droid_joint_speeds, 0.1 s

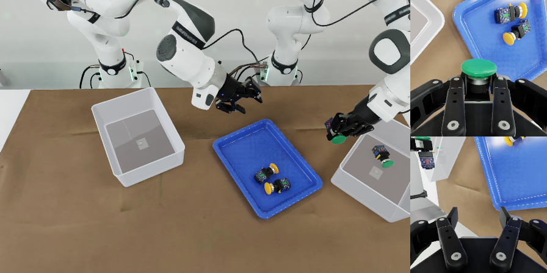R joints -18 27 68 -108 20 148 24, 465 153 220, -6 72 -69, 3 -69 -72, 64. L joints -6 2 11 -112 -25 111 17, 566 406 181, 2 -38 -93, 1 -93 38, 31. Camera 1035 -26 874, -57 3 -82, 3 100 2

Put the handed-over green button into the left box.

[-0.08, -0.04, 0.04, -0.02, 0.03, -0.04, -0.01, 0.27, 0.05, 0.19, 0.06, 0.28, 0.26, -0.07, 0.06, 1.00]
